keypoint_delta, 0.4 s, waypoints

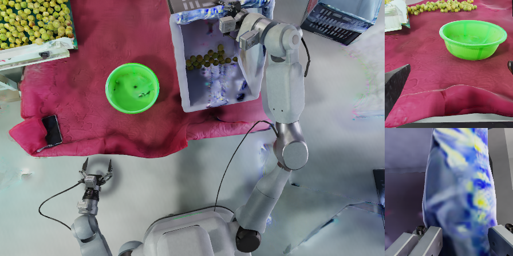R 89 908 583, -63 40 66, -9 -89 45, 13. L -399 1310 74, 7 27 96, 100 1 -7, 101. Camera 1843, 2 99 16, 100 -2 0

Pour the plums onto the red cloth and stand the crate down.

R447558542497473513499495499
